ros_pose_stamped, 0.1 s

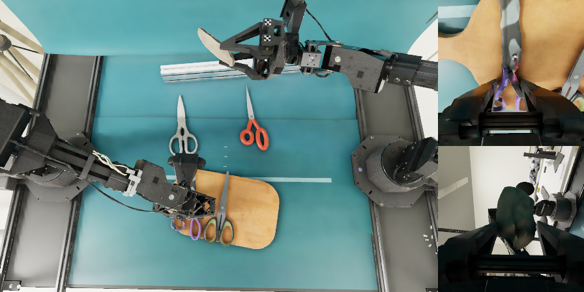R 165 -1 337, 5 100 1, 10 1 -99, 53. L -115 95 30, -2 -1 -100, -5 -100 1, 34. Camera -168 2 806, 29 1 -96, 2 -100 -1
right_pose: {position: {x: 0.1648, y: -0.0015, z: 0.3371}, orientation: {x: -0.702, y: -0.017, z: -0.055, w: 0.710}}
right_gripper: {position: 0.0529}
left_pose: {position: {x: -0.1146, y: 0.0953, z: 0.0304}, orientation: {x: 1.000, y: -0.026, z: -0.008, w: 0.006}}
left_gripper: {position: 0.0341}

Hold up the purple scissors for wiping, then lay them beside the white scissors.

right_pose: {position: {x: 0.1649, y: -0.0016, z: 0.3369}, orientation: {x: -0.701, y: -0.017, z: -0.054, w: 0.710}}
right_gripper: {position: 0.0127}
left_pose: {position: {x: -0.1149, y: 0.0955, z: 0.0304}, orientation: {x: 1.000, y: -0.026, z: -0.008, w: 0.006}}
left_gripper: {position: 0.0000}
